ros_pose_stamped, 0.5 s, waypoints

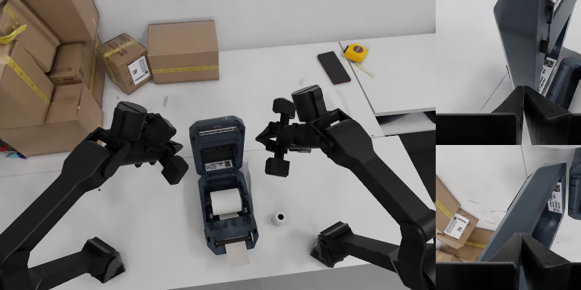R 265 -125 235, 39 57 -72, -92 21 -34, 0. L 254 88 236, 41 -60 -69, -81 -58 2, 0. Camera -81 3 851, 48 -2 -88, -6 -100 -1
right_pose: {position: {x: 0.2649, y: -0.1247, z: 0.2351}, orientation: {x: -0.623, y: 0.686, z: 0.085, w: 0.365}}
right_gripper: {position: 0.0000}
left_pose: {position: {x: 0.2538, y: 0.0885, z: 0.2364}, orientation: {x: 0.819, y: -0.417, z: 0.345, w: 0.189}}
left_gripper: {position: 0.0000}

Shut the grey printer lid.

right_pose: {position: {x: 0.2806, y: -0.1126, z: 0.2325}, orientation: {x: -0.619, y: 0.688, z: 0.084, w: 0.370}}
left_pose: {position: {x: 0.2666, y: 0.0859, z: 0.2410}, orientation: {x: 0.822, y: -0.417, z: 0.339, w: 0.187}}
